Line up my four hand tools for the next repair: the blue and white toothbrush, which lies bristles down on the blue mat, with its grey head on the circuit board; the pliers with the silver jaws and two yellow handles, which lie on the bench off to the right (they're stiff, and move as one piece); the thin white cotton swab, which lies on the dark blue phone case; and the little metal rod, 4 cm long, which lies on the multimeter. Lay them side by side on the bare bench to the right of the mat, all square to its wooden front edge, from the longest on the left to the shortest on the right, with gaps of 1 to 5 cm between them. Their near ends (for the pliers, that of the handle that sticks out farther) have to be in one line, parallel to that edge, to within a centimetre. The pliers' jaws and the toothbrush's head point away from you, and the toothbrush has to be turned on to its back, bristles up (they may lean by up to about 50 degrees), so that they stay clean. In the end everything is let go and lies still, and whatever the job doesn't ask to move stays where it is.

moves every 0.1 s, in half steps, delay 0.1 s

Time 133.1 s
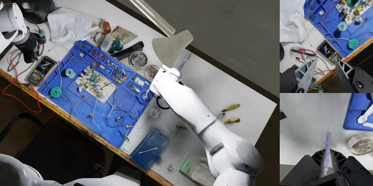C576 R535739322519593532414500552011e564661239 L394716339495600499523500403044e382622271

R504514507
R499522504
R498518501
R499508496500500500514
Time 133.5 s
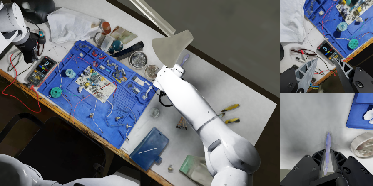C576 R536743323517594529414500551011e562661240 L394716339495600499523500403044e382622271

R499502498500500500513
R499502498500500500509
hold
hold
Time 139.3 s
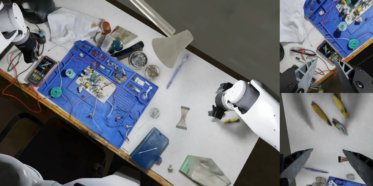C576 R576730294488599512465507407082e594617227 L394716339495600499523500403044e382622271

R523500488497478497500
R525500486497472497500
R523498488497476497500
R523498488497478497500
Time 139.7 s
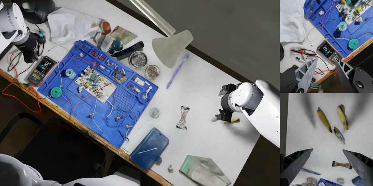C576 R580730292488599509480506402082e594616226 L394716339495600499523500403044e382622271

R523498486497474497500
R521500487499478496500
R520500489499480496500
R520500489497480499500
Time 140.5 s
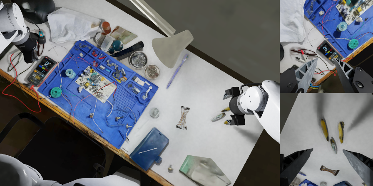C576 R587730287489599502510503401082e594614226 L394716339495600499523500403044e382622271

R515498495499486496500
R513498496499486496500
R508500493497488499500
R509500495499490498500
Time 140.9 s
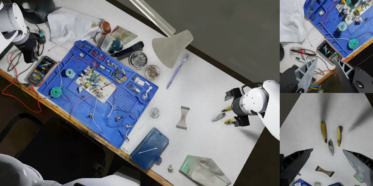C576 R589730286490599500519502402082e593611228 L394716339495600499523500403044e382622271

R509500495499492498500e492486513
R507500496498492501500e488484516
R510498497497490499500
R510498499499490498500
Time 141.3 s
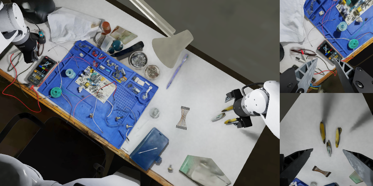C576 R591730285490599499526502403082e592610230 L394716339495600499523500403044e382622271

R511500494499490498500
R511500494499492498500
R511500494499492498500e488484516
R511500494499490498500e486482521
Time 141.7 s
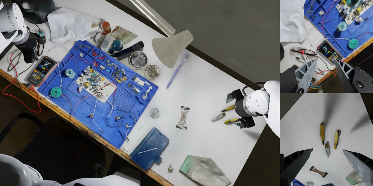C576 R592730284490599498531501405082e592609230 L394716339495600499523500403044e382622271

R511498496497488497500
R508498499499492496500
R506500500
hold
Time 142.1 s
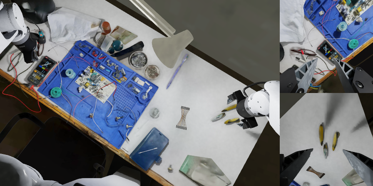C576 R594729283492600497536500407082e590607232 L394716339495600499523500403044e382622271

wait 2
R502510499
R504520499
R503524497
R502524499498502501500e486508521
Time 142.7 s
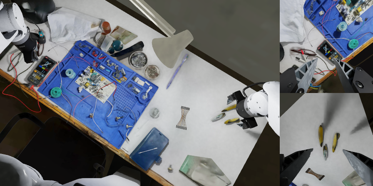C576 R594732283492600497536500407082e590608233 L394716339495600499523500403044e382622271

R502520499e483506525
R506518498
R504516499
R502516499
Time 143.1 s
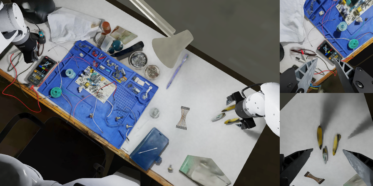C576 R595735283492600497535500406082e588610237 L394716339495600499523500403044e382622271

R499514498
R497512499
R498510501e487502517
R499510503e487500517
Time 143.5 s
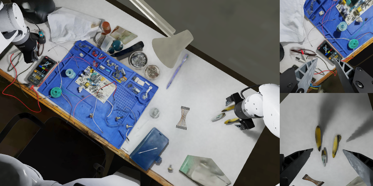C576 R594738283491600497535500406082e587612238 L394716339495600499523500403044e382622271

R502510499
R500510500
R499510498
R500510500
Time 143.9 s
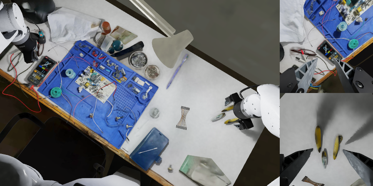C576 R595740283492600497535500406082e586613240 L394716339495600499523500403044e382622271

R500510500
R498510501
R498510501e489504512
R498510501e489502512
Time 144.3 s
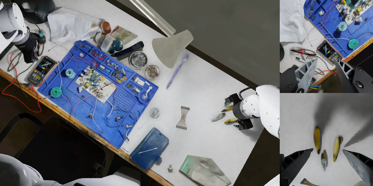C576 R595742283491600497535500406082e585614241 L394716339495600499523500403044e382622271

R501508497
R499504498
hold
hold
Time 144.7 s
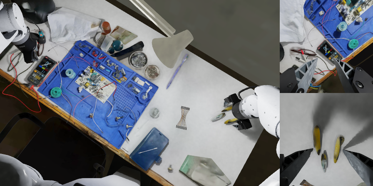C576 R595743283492600497535500406082e584615242 L394716339495600499523500403044e382622271

hold
R500502500500500500466
R500502500500500500466
R500500500500500500479
R500500500500500500485
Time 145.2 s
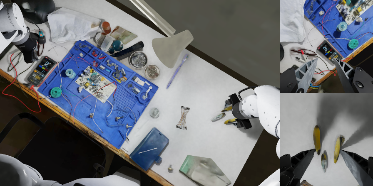C576 R595743283492600497535500406064e584614242 L394716339495600499523500403044e382622271

R500500500500500500485
R500500500500500500485
R500486500
R500470500
R493460511
R483460520
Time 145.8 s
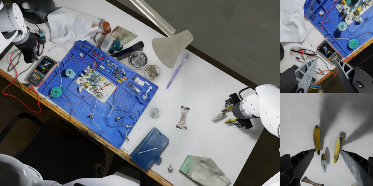C576 R594739283492600496536500407064e584612241 L394716339495600499523500403044e382622271

R486476515
R492490509
hold
hold
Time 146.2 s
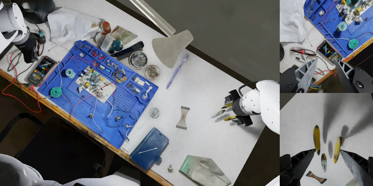C576 R592735285492600497535500406064e584609241 L394716339495600499523500403044e382622271

hold
R490500508500516500490
R482500514500530500490
R474500517500534500490
R474500517500534500490
R474500517501534502490
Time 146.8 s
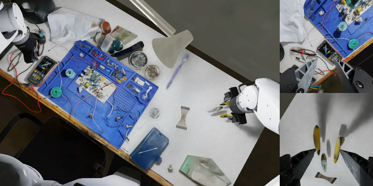C576 R588735288492600499511500401064e584609242 L394716339495600499523500403044e382622271

R476502516501534502490
R475502514498534501490
R475502514498534501490
R474502517501534502490
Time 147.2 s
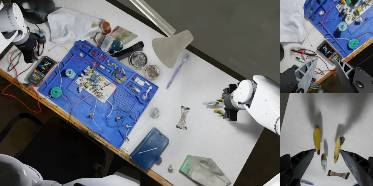C576 R585735292492600501488500401064e584610242 L394716339495600499523500403044e382622271

R473502515501534502490
R475502514500534500490
R476500516500534500490
R474500517500534500490
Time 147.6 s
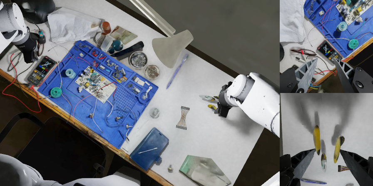C576 R579735295492600503459500409064e583611243 L394716339495600499523500403044e382622271

R474502517500534500490
R474502517501534502490
R474502517501534502490
R476502516500534500490
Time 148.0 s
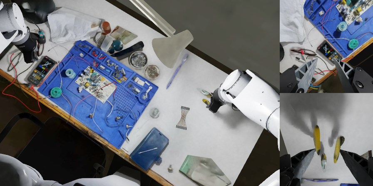C576 R575735298493600505439500420064e583612243 L394716339495600499523500403044e382622271

R476502516500534500490
R474502517501534502490
R476502516501534502490
R478502516500536500490
